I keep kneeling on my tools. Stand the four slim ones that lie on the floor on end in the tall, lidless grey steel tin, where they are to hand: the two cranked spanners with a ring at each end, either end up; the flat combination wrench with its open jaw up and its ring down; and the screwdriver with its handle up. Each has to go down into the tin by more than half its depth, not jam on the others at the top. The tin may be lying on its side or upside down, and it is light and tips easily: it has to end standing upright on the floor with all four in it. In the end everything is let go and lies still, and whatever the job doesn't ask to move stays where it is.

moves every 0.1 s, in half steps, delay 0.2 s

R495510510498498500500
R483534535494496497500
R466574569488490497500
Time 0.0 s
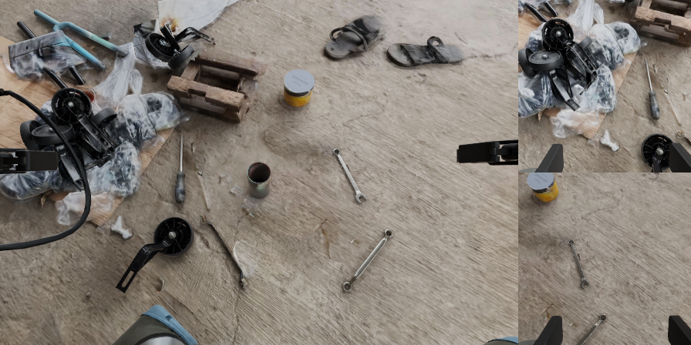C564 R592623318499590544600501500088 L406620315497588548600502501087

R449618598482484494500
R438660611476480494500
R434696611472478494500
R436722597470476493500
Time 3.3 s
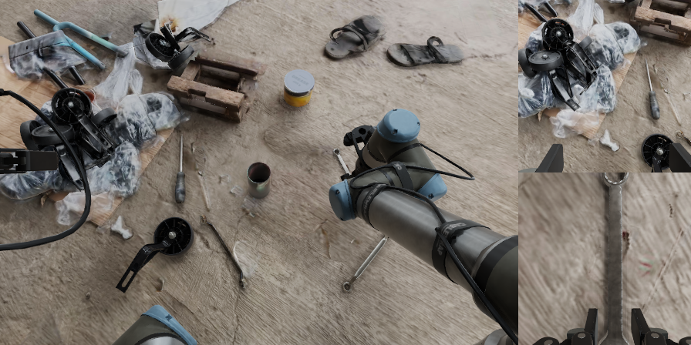C564 R569721349498600505594500534032 L406620315497588548600502501087

R500506500
R500506500
R500506500
R500506500
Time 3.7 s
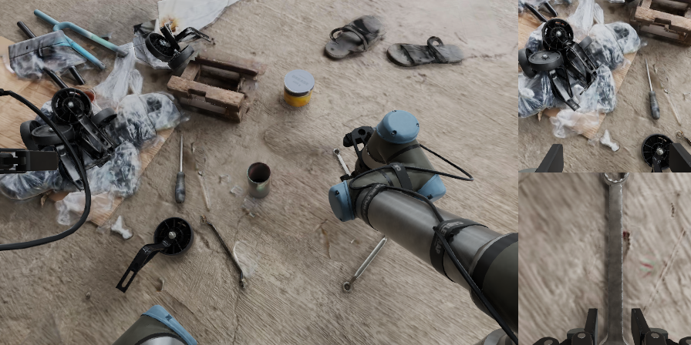C564 R569722349498600505594500534032 L406620315497588548600502501087

R500506500
R500506500
R500504500
R500504500
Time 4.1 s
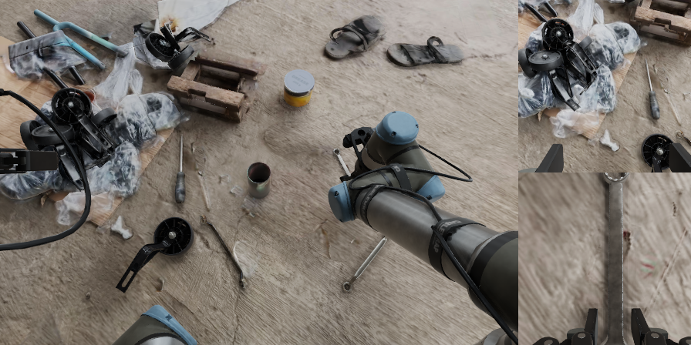C564 R569723349498600505594500534032 L406620315497588548600502501087

hold
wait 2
R500500500498500502468
R500500500498500502468
R502500500500500500470
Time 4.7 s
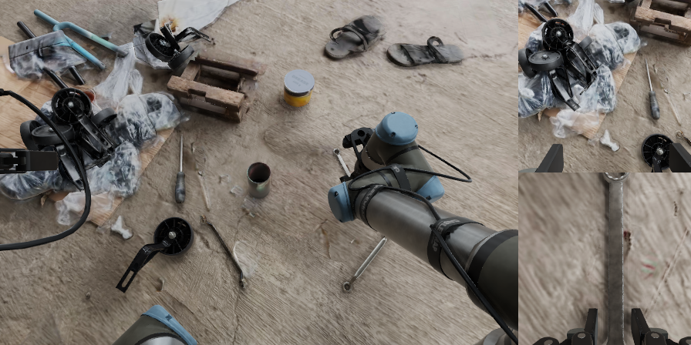C564 R569723349498600505594500534031 L406620315497588548600502501087

R502500502500502500487
R502500502500502500487
R500500500500500500487
hold
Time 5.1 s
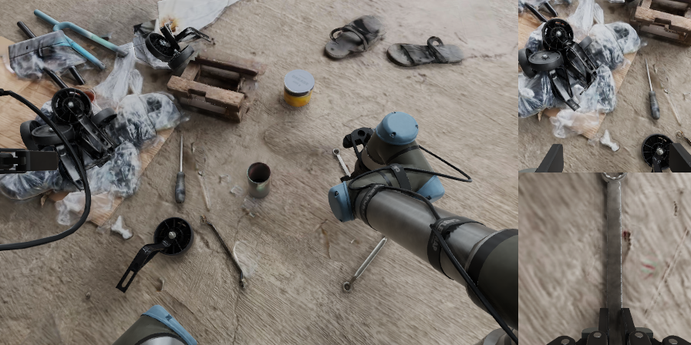C564 R569724349498600505594500534013 L406620315497588548600502501087

hold
hold
hold
hold
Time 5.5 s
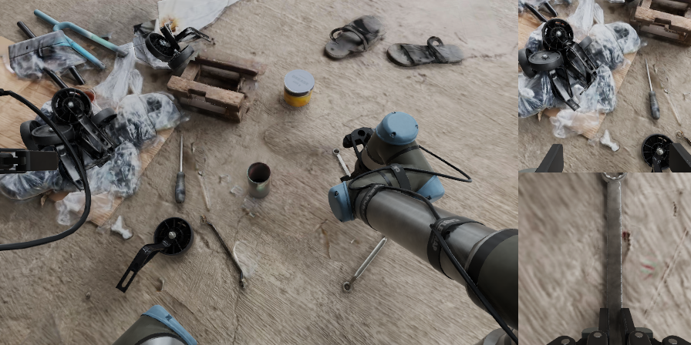C564 R569724349498600505594500534013 L406620315497588548600502501087

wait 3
R500490500
R500482500
R500458502
R500440504
R494408503
R490390503
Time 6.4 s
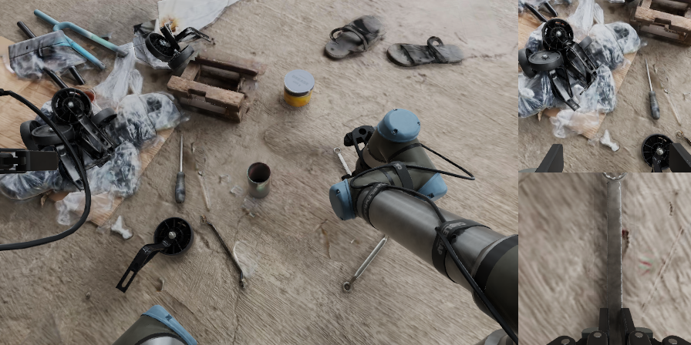C564 R569720348498600504594500534013 L406620315497588548600502501087

R470386501486508503490
R452398498471516506490
R434408496461522507490
R432412494463522507490
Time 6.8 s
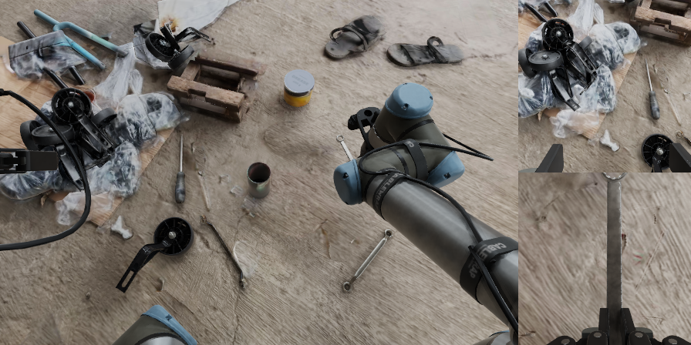C564 R566701348498600500595502531013 L406620315497588548600502501087

R430414496463522507490
R430414496463522507490
R428414496461522507490
R430412496461522507490
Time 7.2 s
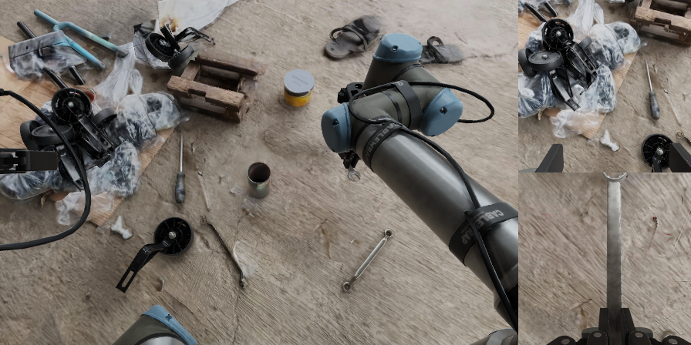C564 R554685347492597477598512516013 L406620315497588548600502501087

R430412496461522507490
R430412496461522507490
R454446498475514506490
R480478500490506503490
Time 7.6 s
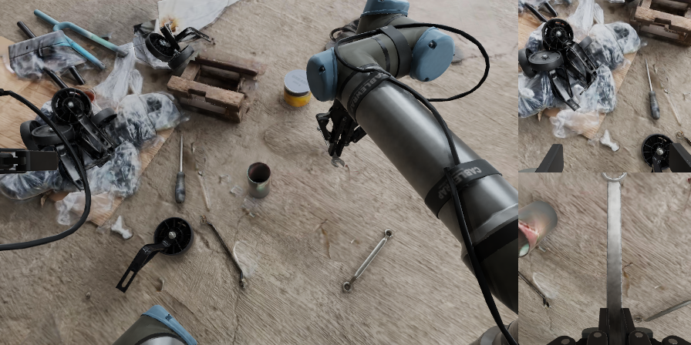C564 R541669346483588455598518499013 L406620315497588548600502501087

hold
hold
hold
hold
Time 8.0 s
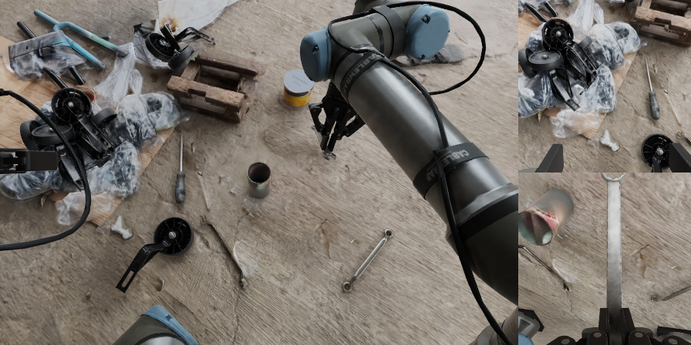C564 R537665346480584449598519493013 L406620315497588548600502501087

R492498495496500502490
R475498484484504505490
R448498469467510509490
R423494459451516514490
R403488460439524515490
R392480469433530514490
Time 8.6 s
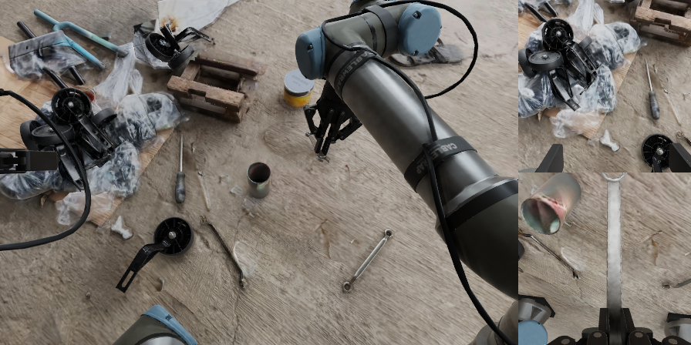C564 R531664343475576440597522487013 L406620315497588548600502501087

R385478486431534510490
R385478504433538506490
R392484521440538503490
R407492528448536500490
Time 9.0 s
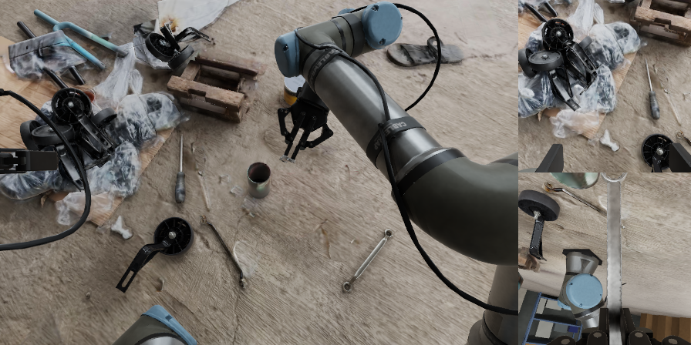C564 R512661338456543421590518460013 L406620315497588548600502501087

R427500530460528499490
R454502522474518498490
R479502512488508499490
R494500503
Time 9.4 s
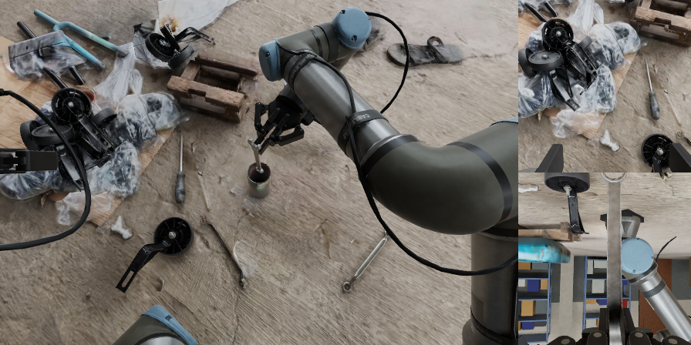C564 R496659342439518423579502439013 L406620315497588548600502501087

hold
hold
hold
R500512500
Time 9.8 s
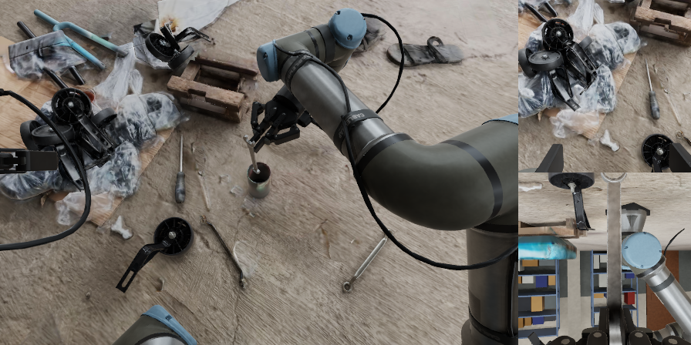C564 R495659343438516423578500437013 L406620315497588548600502501087

R500526498
R500534498
R500528498
R500526500
R500530500
R500534500
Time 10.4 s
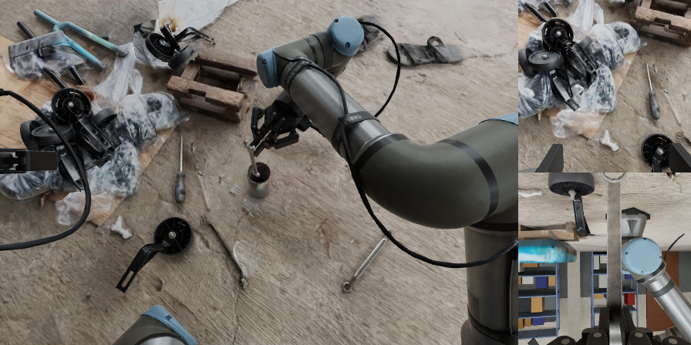C564 R495664343438516423578500437013 L406620315497588548600502501087

R500534498
R500534498
R500528498
R498528498
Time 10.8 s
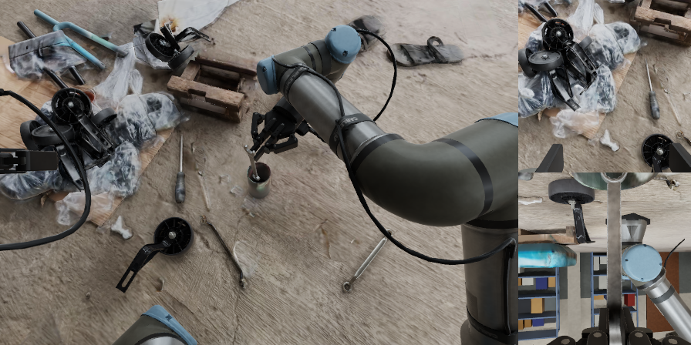C564 R495670343438516423578500437013 L406620315497588548600502501087

R498530498
R498534498
R500532500
R500528500
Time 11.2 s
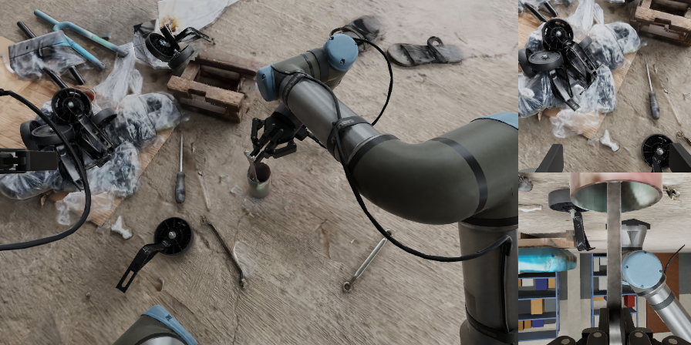C564 R495675343438516423578500437013 L406620315497588548600502501087

R500526500
R500520498
R500518498
R500518498
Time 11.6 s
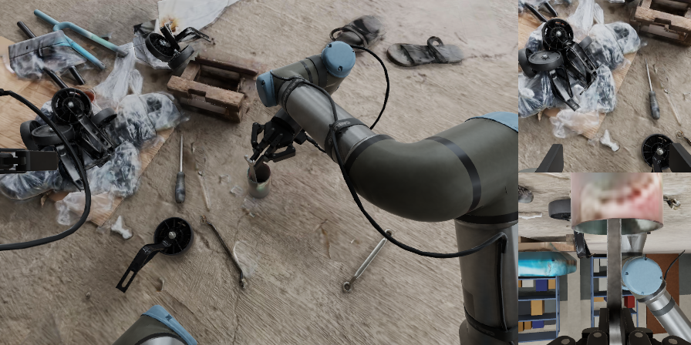C564 R495680343438516423578500437013 L406620315497588548600502501087

R500518500
R500518500
R500516498
R500514498
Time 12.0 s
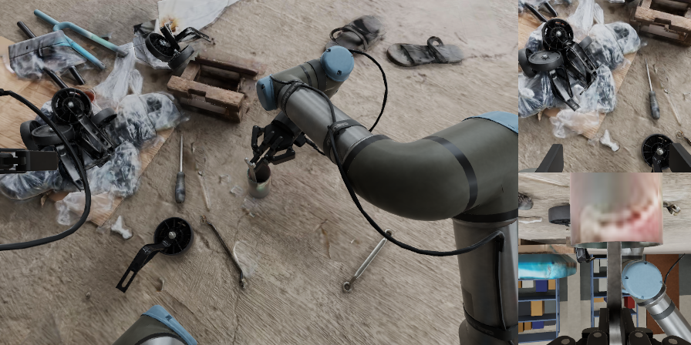C564 R495683343438516423578500437013 L406620315497588548600502501087

R500510498
R500510500
R500510500
R500510498
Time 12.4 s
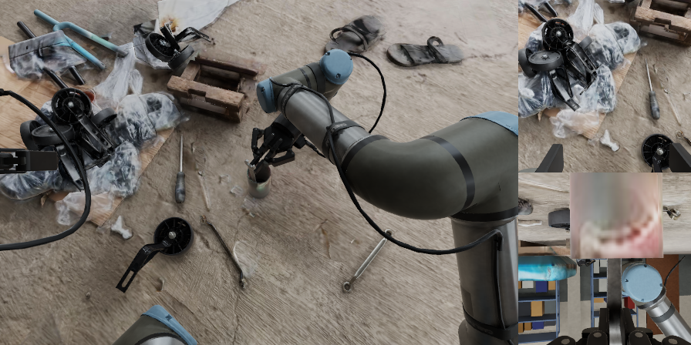C564 R495685343438516423578500437013 L406620315497588548600502501087

R500508498
R500508498
R500508500
R500508500
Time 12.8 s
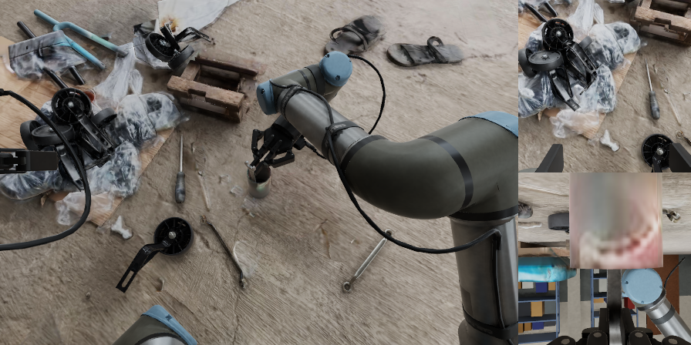C564 R495686343438516423578500437013 L406620315497588548600502501087

R500508500
R500508498
R500508498
R500506498
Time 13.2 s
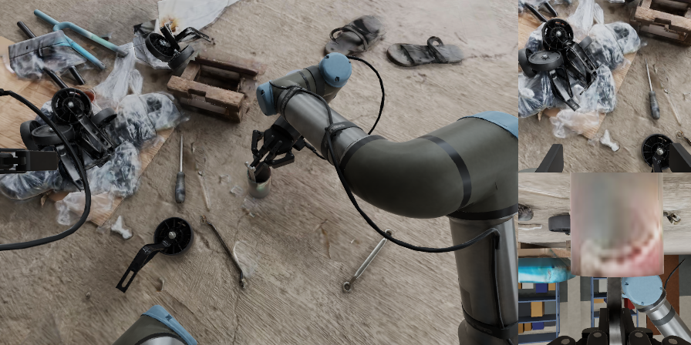C564 R495687343438516423578500437013 L406620315497588548600502501087

R500506500
R500506500
R500508500
R500508498
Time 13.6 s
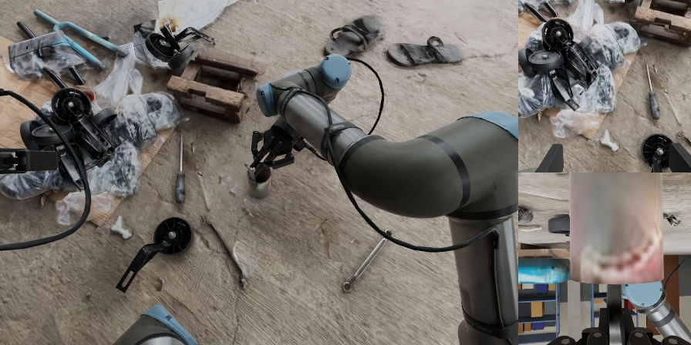C564 R495688343438516423578500437013 L406620315497588548600502501087

R500506498
hold
hold
hold
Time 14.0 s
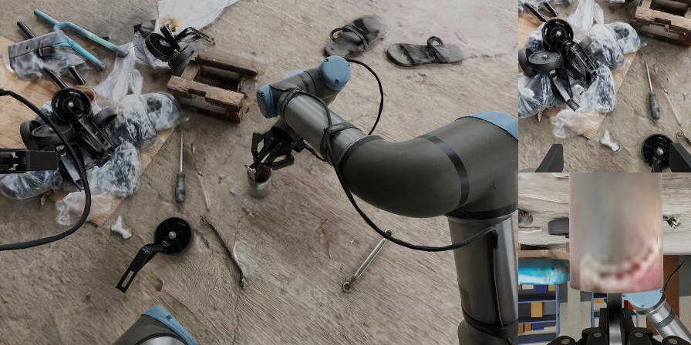C564 R495689343438516423578500437013 L406620315497588548600502501087

hold
R500500500502500500514
R500500500502500500512
R505492508502498500512
R513482515
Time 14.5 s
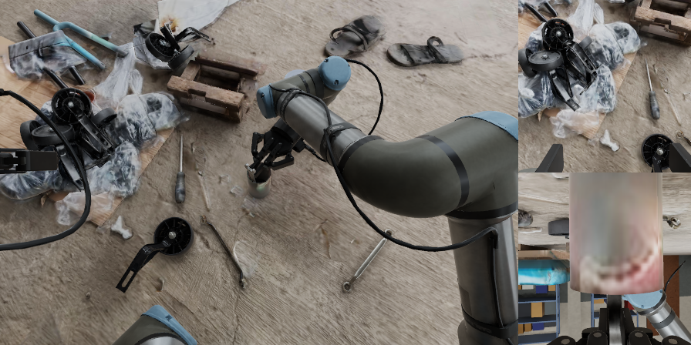C564 R494689343438516423578500437017 L406620315497588548600502501087

R529466537
R542456550
R549446560500502500510
R549446558500502500510
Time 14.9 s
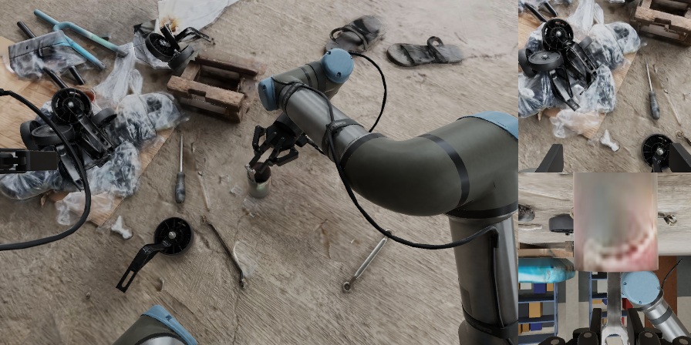C564 R497685346439517423578500438025 L406620315497588548600502501087

R533466539500500500509
R515486517
hold
hold
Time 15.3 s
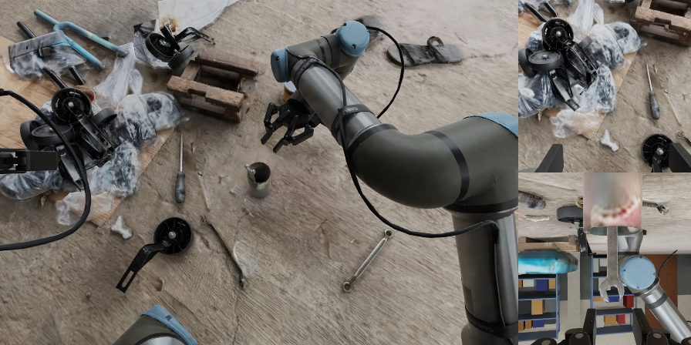C564 R505677355438517423578500437034 L406620315497588548600502501087

hold
R506502499502500502500
R521506494509498509500
R543510486521496516500
R568510476534492523500
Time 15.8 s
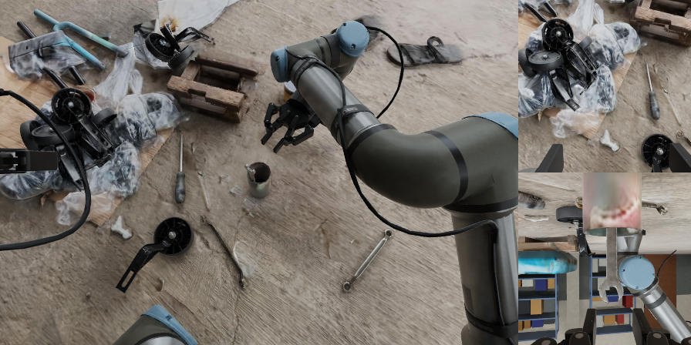C564 R505678355438516423578501438034 L406620315497588548600502501087

R589514465544490528500
R606522455551486532500
R617530446557482535500
R626536435563478538500
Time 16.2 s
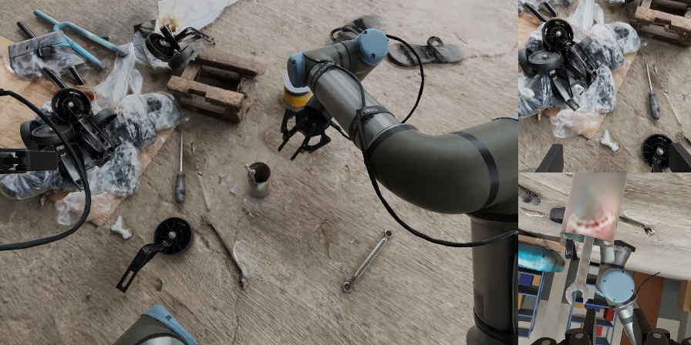C564 R518681350440524424579525445034 L406620315497588548600502501087

R631542427567476538500
R631548419567474536500
R630552413568472532500
R624554408566470530500
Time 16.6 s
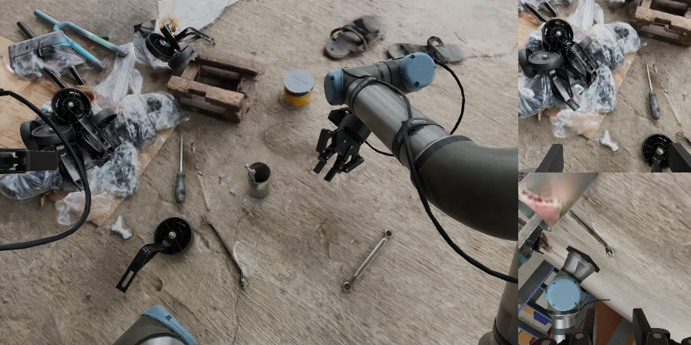C564 R540688338442539428575561473034 L406620315497588548600502501087

R616554408562468525500
R606552411558470521500
R594548416553472517500
R579544424545474514500
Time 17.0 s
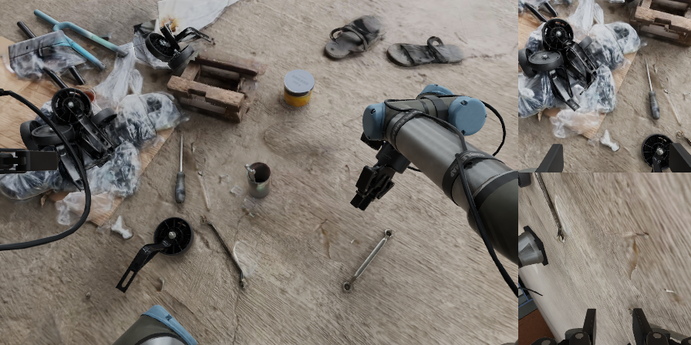C564 R562698321447557437563576515034 L406620315497588548600502501087

R564536437535476509500
R548528452526482506500
R529516470516490503500
R513506487508496501500
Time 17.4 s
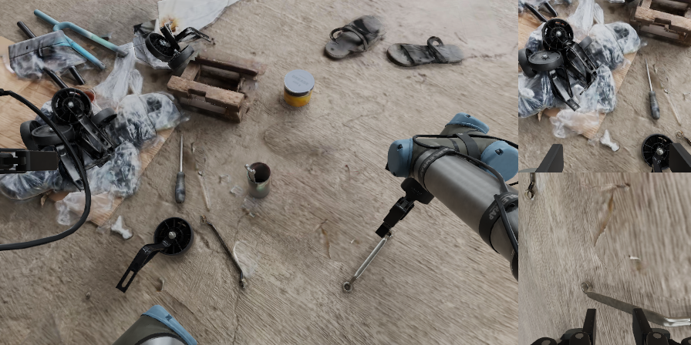C564 R576706308451568446552573545034 L406620315497588548600502501087

R504500498
hold
hold
hold
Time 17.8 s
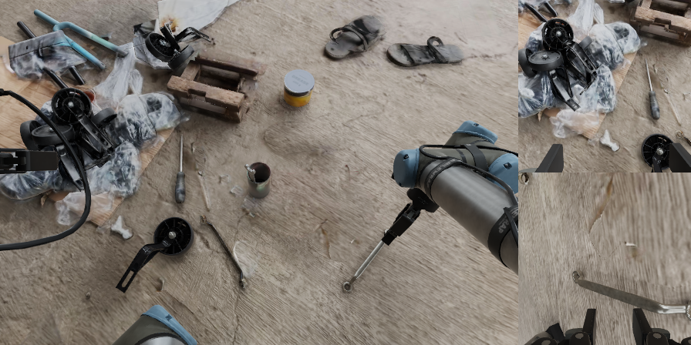C564 R579708305452571448550571550034 L406620315497588548600502501087

R500500500522468524500
R500500500544436548500
R500500500561412565500
R500498500561412565500
R500498500561412565500
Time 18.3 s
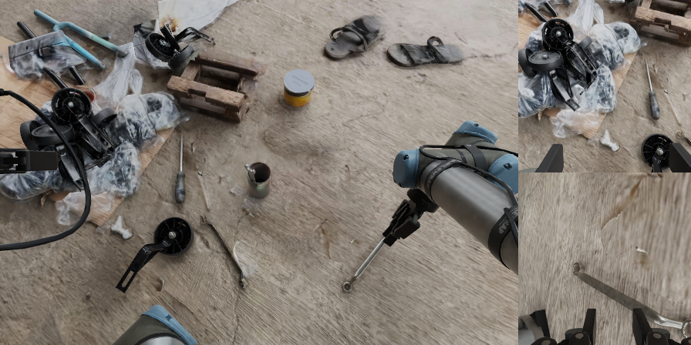C564 R579708305452571448522567571034 L406620315497588548600502501087

R500498500561412563500
R500500500561412563500
R500500500559412563500
R498500500537444541500
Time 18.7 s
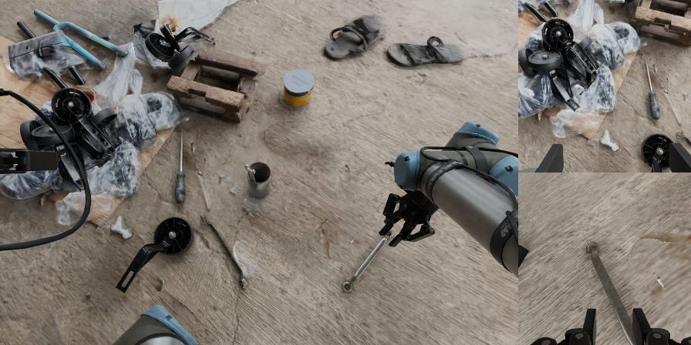C564 R579708305452571448455530584034 L406620315497588548600502501087

R498500500517476517500
hold
hold
hold
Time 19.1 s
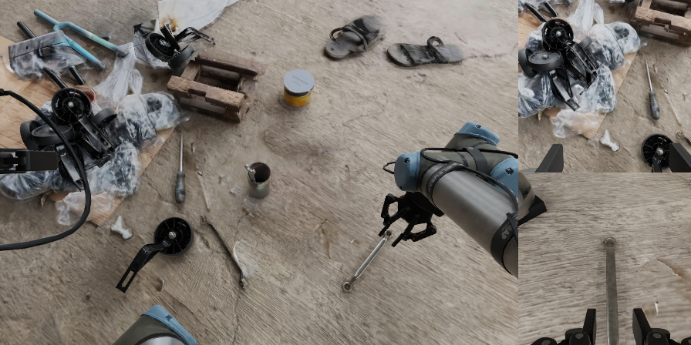C564 R579708305452571448427500568034 L406620315497588548600502501087

hold
R500510500
R500520500
R500526500
R500526498
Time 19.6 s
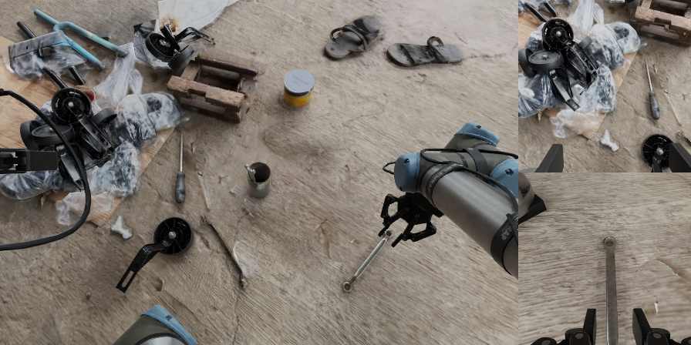C564 R579708305452571448427500568034 L406620315497588548600502501087

R500522498
R500522498
R500518500
R500518498
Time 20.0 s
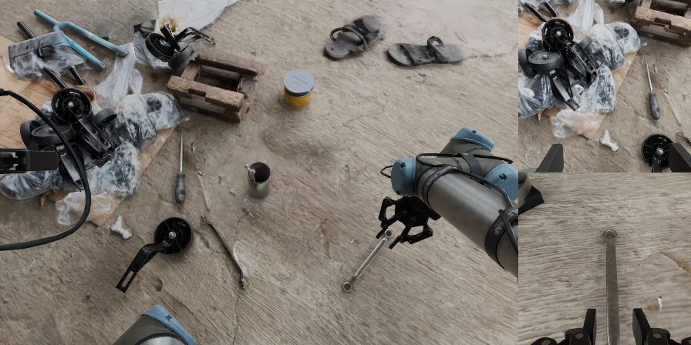C564 R579713305452571449427500568034 L406620315497588548600502501087

R500516498
R500516498
R500514500
R500512500
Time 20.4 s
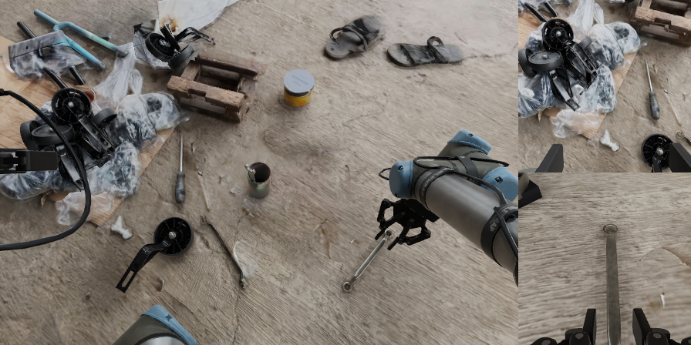C564 R579715305452571449427500568034 L406620315497588548600502501087

R500510498
R500510498
R498510498
R500508500
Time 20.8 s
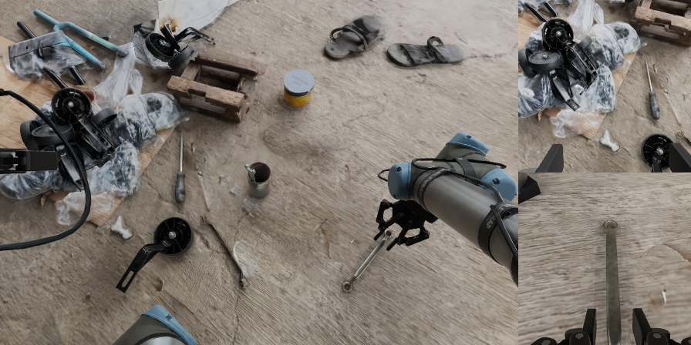C564 R579717305452571449427500568034 L406620315497588548600502501087

R500508500
R500508500
R500508500
R500506498
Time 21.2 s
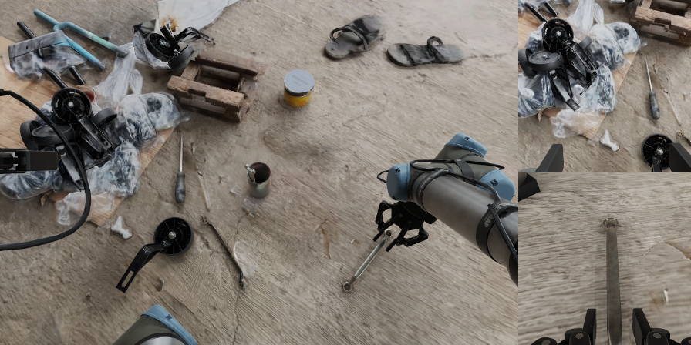C564 R578718305452571448427500568034 L406620315497588548600502501087

R500506498
R500508500
R500508500
R500508500
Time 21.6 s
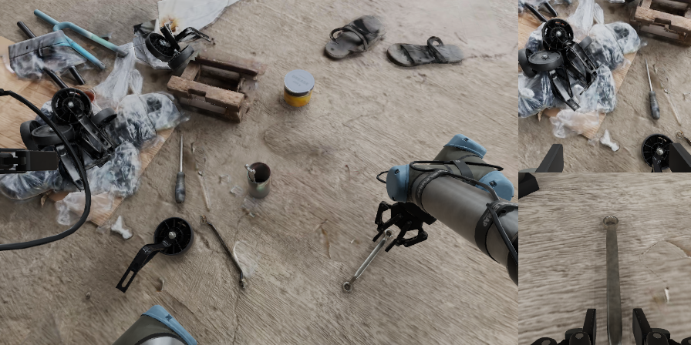C564 R578719305452571448427500568034 L406620315497588548600502501087

R500506500
R500508500
R500506498
R500504498
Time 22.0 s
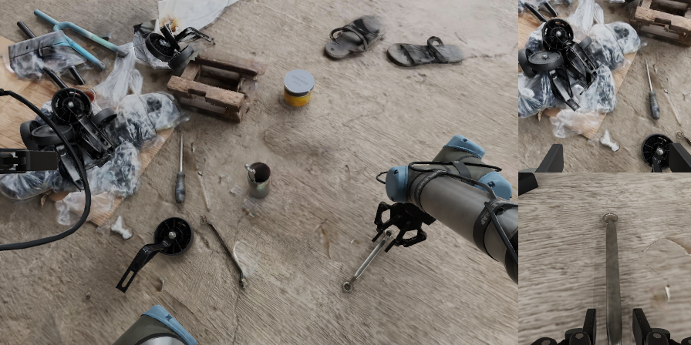C564 R578720305452571448427500568034 L406620315497588548600502501087

hold
hold
hold
R500500500498500500466
R500500500498500500466
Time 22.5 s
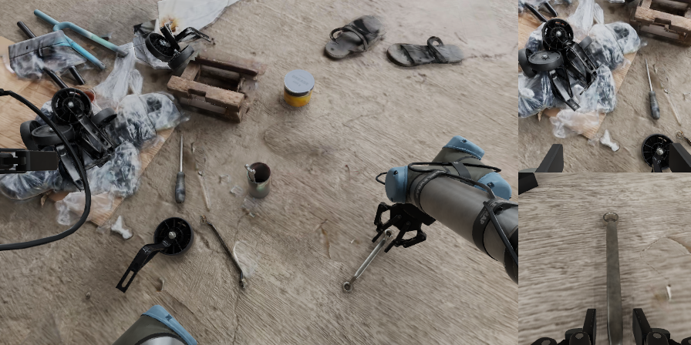C564 R578721305452571448427500568034 L406620315497588548600502501087

R500500500500500500468
R500500500500500500484
R500500500500500500486
R500500500500500500486
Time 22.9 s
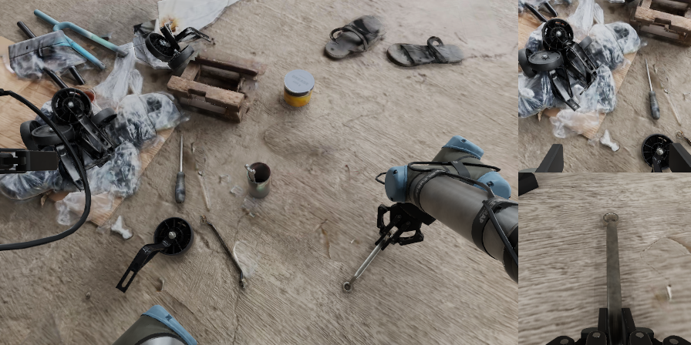C564 R578721305452571448427500568014 L406620315497588548600502501087

R500500500500500500486
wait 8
R500492500
R500482500
R496454504
R489432509
R463418529511500489490
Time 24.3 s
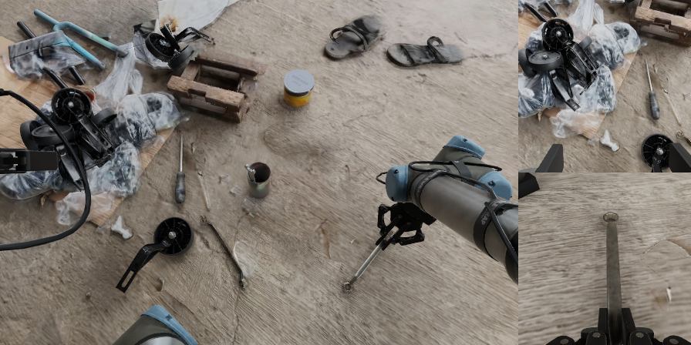C564 R578718304452570448427501568014 L406620315497588548600502501087

R440418543522502478490
R421420557531502469490
R417424557531504469490
R417428559531504469490
